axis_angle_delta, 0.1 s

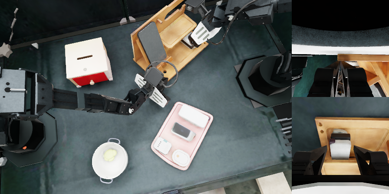R 211 -241 67, 32 19 -93, -52 85 -1, 54. L 86 -89 23, 48 -79 -39, 85 53 -2, 0. Camera -181 22 665, 32 -3 -95, -22 -97 -5

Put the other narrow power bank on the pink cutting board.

right position: 0.8 0.4 -0.7; rotation: 0.65 -0.26 -0.71 0.2; gripper: 5.5
left position: 0.1 1.2 -2.6; rotation: 0.95 0.29 0.13 3.7
